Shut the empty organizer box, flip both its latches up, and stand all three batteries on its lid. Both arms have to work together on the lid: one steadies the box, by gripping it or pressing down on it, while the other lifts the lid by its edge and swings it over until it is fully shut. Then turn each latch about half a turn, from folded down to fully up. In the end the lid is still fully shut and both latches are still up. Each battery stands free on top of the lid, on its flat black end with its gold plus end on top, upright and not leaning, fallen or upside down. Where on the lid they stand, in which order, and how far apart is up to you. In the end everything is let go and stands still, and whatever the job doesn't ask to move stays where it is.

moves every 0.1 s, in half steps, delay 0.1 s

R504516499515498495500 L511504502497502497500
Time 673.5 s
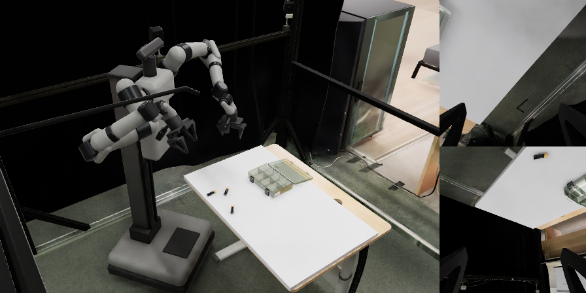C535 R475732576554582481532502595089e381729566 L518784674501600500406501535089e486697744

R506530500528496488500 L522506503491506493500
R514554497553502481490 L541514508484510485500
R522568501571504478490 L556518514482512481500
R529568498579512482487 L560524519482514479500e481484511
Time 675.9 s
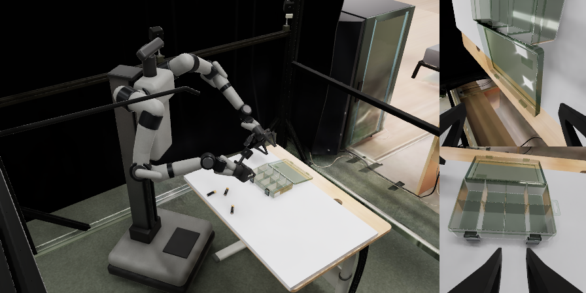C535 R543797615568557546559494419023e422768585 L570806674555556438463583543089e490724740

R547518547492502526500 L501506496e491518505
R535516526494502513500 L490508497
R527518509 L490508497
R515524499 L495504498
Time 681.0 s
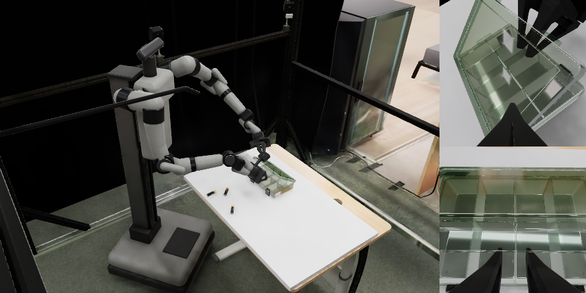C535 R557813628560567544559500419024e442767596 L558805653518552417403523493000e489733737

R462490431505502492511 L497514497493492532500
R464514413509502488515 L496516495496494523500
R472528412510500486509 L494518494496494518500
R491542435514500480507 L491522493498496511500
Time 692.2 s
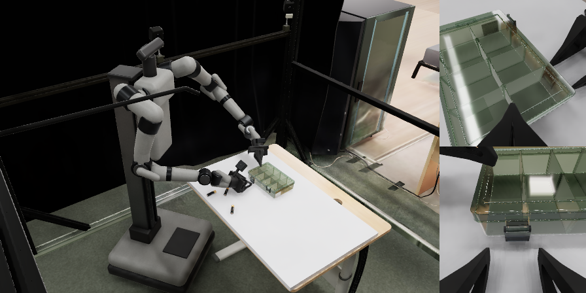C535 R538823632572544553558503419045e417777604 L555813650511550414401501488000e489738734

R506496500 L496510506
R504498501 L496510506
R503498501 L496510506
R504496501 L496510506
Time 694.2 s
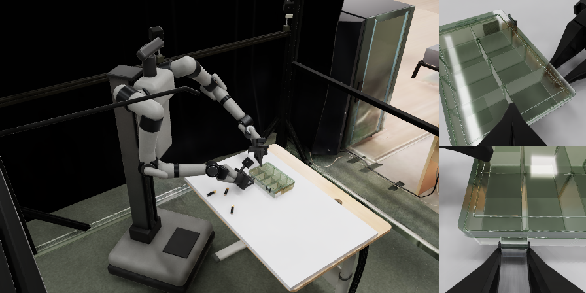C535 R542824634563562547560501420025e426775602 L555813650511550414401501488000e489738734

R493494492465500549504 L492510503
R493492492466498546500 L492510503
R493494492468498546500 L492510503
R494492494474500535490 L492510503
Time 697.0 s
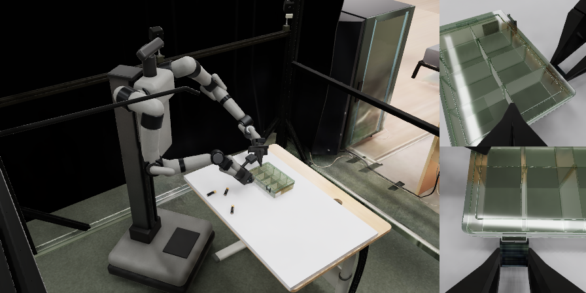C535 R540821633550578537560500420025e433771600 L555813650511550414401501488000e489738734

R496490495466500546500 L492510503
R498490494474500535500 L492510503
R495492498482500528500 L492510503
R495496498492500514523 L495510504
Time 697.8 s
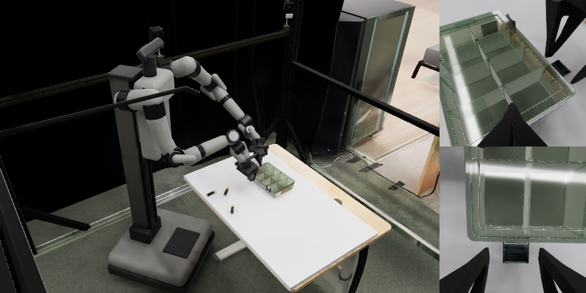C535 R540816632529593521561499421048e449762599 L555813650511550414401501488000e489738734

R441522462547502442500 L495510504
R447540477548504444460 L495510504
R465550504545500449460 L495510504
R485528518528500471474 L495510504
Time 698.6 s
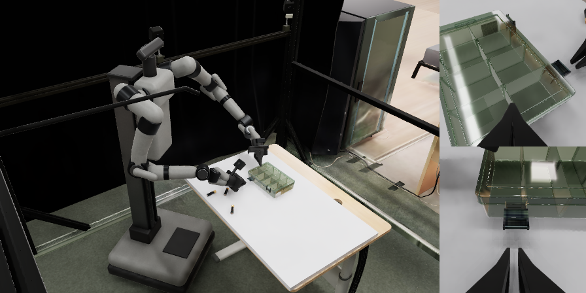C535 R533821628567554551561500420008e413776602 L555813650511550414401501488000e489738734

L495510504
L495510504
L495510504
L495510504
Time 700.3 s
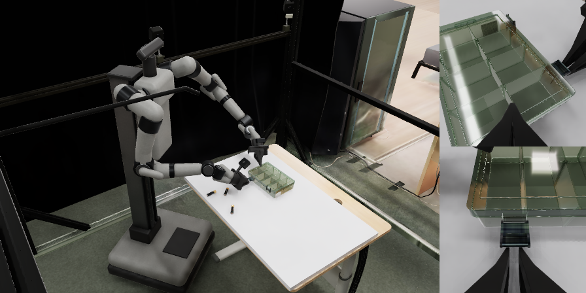C535 R537822630564560548559502420008e419776603 L555813650511550414401501488000e489738734

R512478510 L495510504
R515484512 L495510504
R516486513 L495510504
R517488513 L495510504
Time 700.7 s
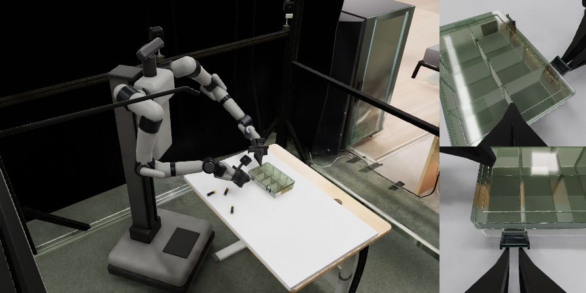C535 R539818631564560548560501420008e421776602 L555813650511550414401501488000e489738734

R515496512 L495510504
R509500507 L495510504
R506500504 L495510504
R494498494 L495510504
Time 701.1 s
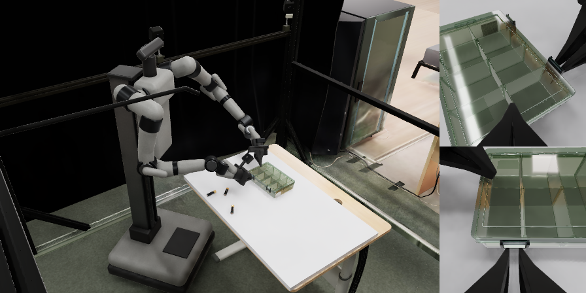C535 R541817633564559549560501420008e423776603 L555813650511550414401501488000e489738734

R483498487 L495510504
R486496492 L495510504
R490508495 L495510504
R496506501 L495510504
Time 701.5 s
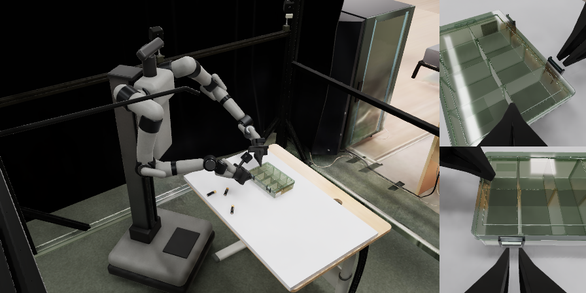C535 R540815632565559548560499420008e421776602 L555813650511550414401501488000e489738734

R498504501 L495510504
L495510504
L495510504
L495510504
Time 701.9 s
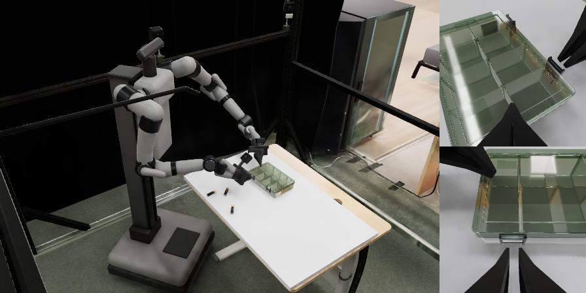C535 R540816632565559548560500420008e421776602 L555813650511550414401501488000e489738734

L495510504
L495510504
L495510504
L495510504
L495510504
L495510504
R491494493489498504524 L497506503
R483488483479494506524 L498504501
R474476465459488511514 L502498499
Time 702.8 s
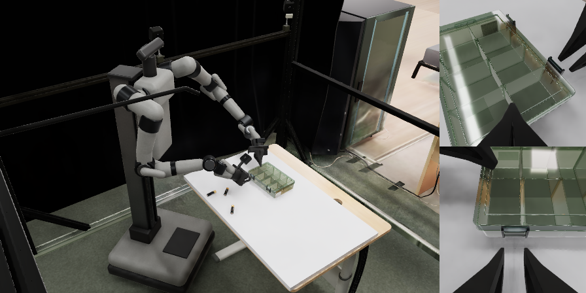C535 R538817631562563547561499421024e421775600 L555813650511550414401501488000e489738734

R471468444446484515500 L503492497
R470466436443480519500 L503484497
R474468429443480519500 L501476497
R475472424444478522500 L500460506497502499540
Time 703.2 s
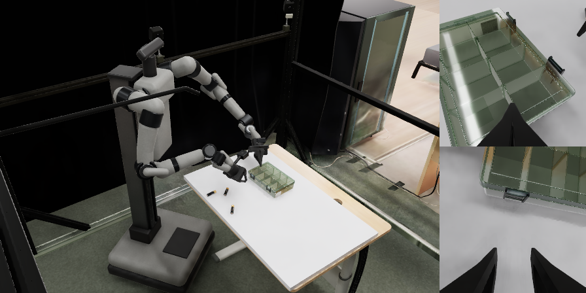C535 R530813622548583528572481433032e426765586 L554813651510552415401500488000e489737735

R477472425445476524500 L499446515495504498540
R483472419448476527500 L499432539492506496540
R483474419449474529500 L497422550490508495530
R485474418451474530500 L494426560489508493517
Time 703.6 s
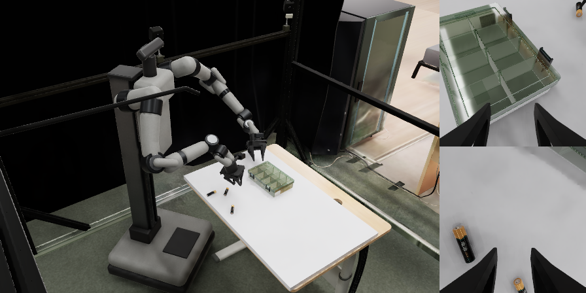C535 R523811610525597503587478457032e438747572 L552809659508553416401498489047e487731740

R486474420455474534500 L491432563492510495508
R491480429462476531500 L489442553490510495500
R496486442468476529500 L492448543490508495500
R500496470478480523500 L496458525490506497500
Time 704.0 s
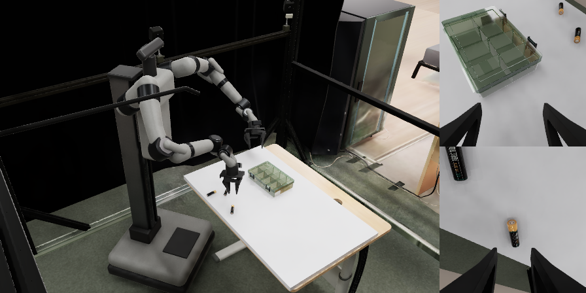C535 R518809593502597475597492477032e448729569 L549801675505552415400499494059e484721747

R500506483485486518500 L500460513492504496500
R504520492493492509500 L504464494492502495500
R503534497 L507468485492502495500
R504532501 L506470475490504495500
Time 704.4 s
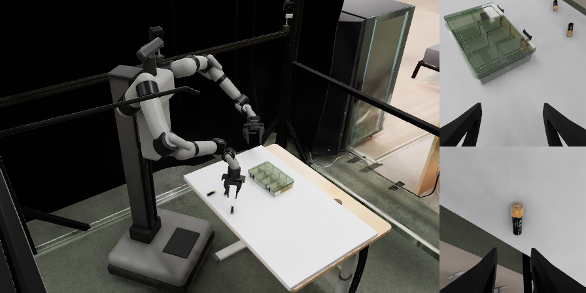C535 R517812588494594466599501484032e452725571 L548800681504552415400498494059e483718749

R499530504 L508470474490504495500
R506512506 L508470474490504495500
R509502507 L508470474490502495500
R509498507 L506478481494502496500
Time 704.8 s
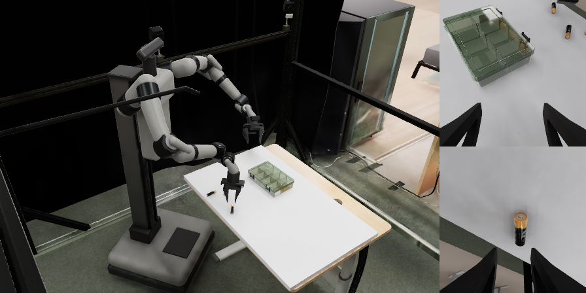C535 R516816588493594466599502484032e451728571 L548799680503551414400498495059e483718749

R509498507 L504484488
R509498507 L506488494
R509498507 L503494497
R506500504 L501496497
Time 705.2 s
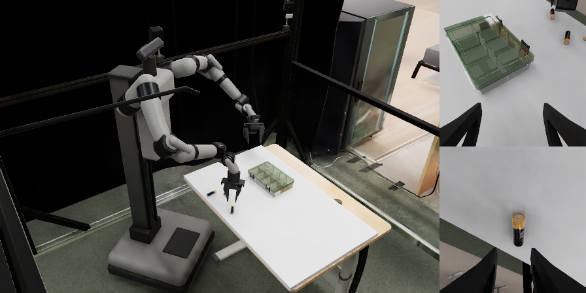C535 R517816588493594466599501485032e452728572 L548797678503549413400499496059e483718749

hold
hold
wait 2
R501514497
R504526494
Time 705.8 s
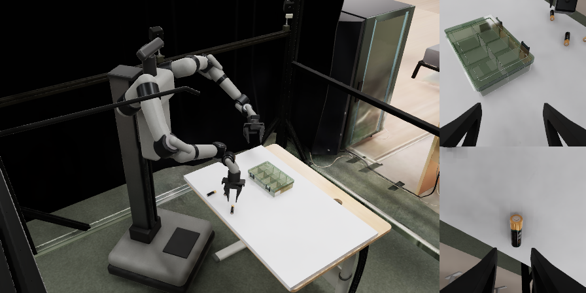C535 R517816588494594466599501486032e452729572 L548797678503549413400500496059e483718749

R500536494
R500536494
R499530496
R499522498
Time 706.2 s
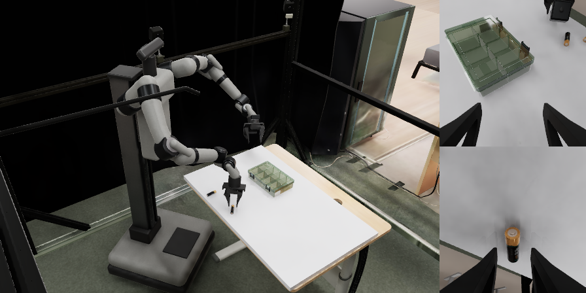C535 R518823587494594466599501485032e452732573 L548797678503549413400500496059e483718749

R500514500
R502508499
R500504500500498500469
R500502500500498500469
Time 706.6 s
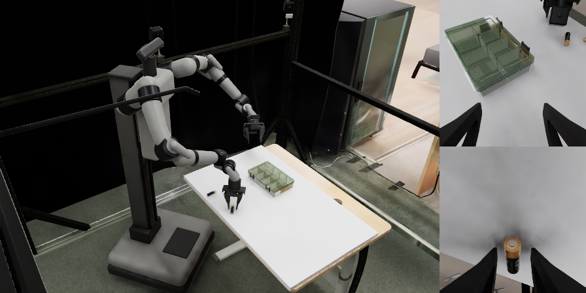C535 R518825586494594466599501486025e452734574 L548797678503549413400500496059e483718749

R500500500500498500482
R498500501500500500488
R498500501500500500489
R498500501500500500489
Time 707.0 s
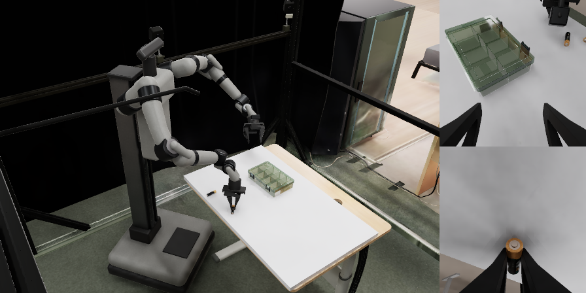C535 R518825586495594466599501486013e452734574 L548797678503549413400500496059e483718749

R497486499
R500472500
R509458507505502496490
R518450504507506491490
R534450517523514475490
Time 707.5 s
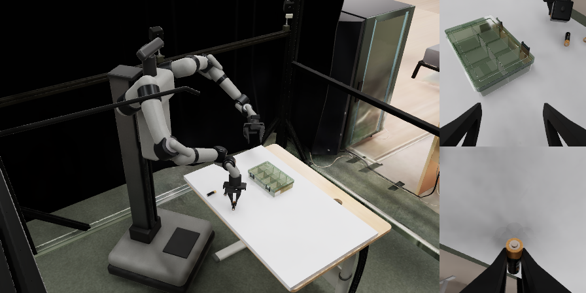C535 R520820589498595469599499488013e451732572 L548797678503549413400500496059e483718749

R553448528536522459490
R556456531546524456490
R542476534548522463490
R542484540552520468490
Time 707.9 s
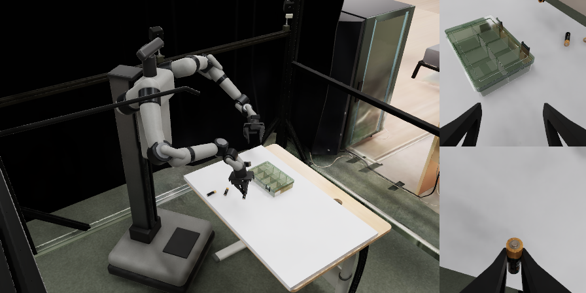C535 R533808594523597493593476471013e444736569 L548796678503549413400500496059e483718749

R549482548554518468490
R555480550557518469490e465584532
R553484553558516472490e472586546
R557482562563512473490
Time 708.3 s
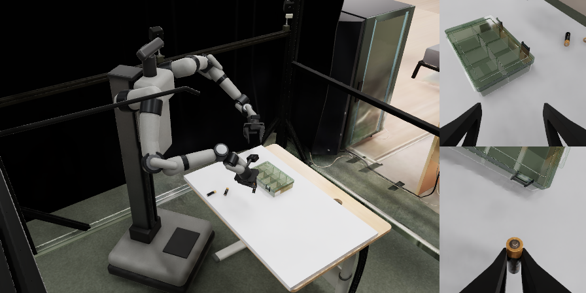C535 R544803600546586522580470448013e437749572 L548796678503549413400500496059e483718749

R561482561563510475490
R563484551565510479490
R565482555566508478490
R560486553562506482490
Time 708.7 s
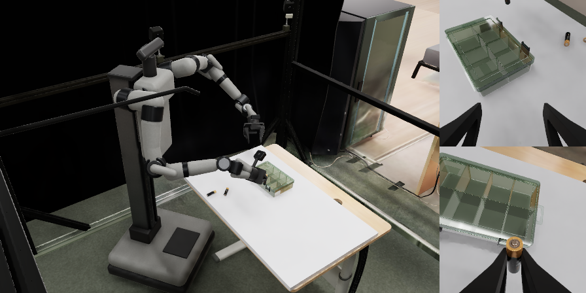C535 R557799610562559551571484432013e437761583 L548796678503549413400500496059e483718749

R554490549554502485490
R538498535535500491490
R526504525518498496490
R514510514508498497490
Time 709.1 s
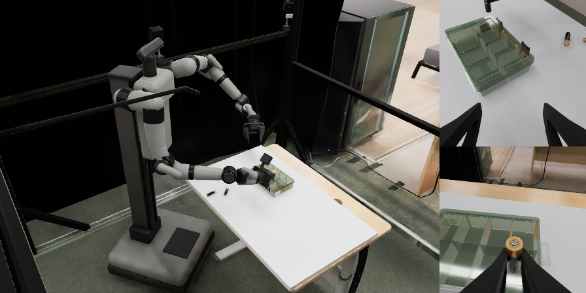C535 R566800617568536564568500427013e443766594 L548796678503549413400500496059e483718749

R506516506
R503508501
hold
R503492501
